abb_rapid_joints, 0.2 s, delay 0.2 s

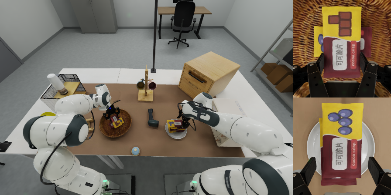R joints 8 -18 3 -150 26 131 -97, 393 -240 92, -3 32 -95, 100 5 -2, 87. L joints -16 7 9 -128 -14 118 150, 462 317 38, -27 -15 -95, -55 84 2, 66. Camera -81 17 964, 65 1 -76, 1 -100 -1
T_ROB_R: MoveAbsJ [7.6,-17.6,3.4,-149.6,26.1,131.2,-96.9], vmax, fine, tool0;
T_ROB_R: g_MoveTo 86.9;
T_ROB_L: MoveAbsJ [-16.1,6.8,9.3,-127.8,-13.9,118.4,150.4], vmax, fine, tool0;
T_ROB_L: g_MoveTo 66.4;

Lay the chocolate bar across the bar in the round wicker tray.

T_ROB_R: MoveAbsJ [8.3,-17.7,2.5,-150.3,27.4,132.0,-98.3], vmax, fine, tool0;
T_ROB_R: g_MoveTo 87.4;
T_ROB_L: MoveAbsJ [-15.5,7.4,8.8,-127.5,-13.3,118.9,150.6], vmax, fine, tool0;
T_ROB_L: g_MoveTo 26.7;
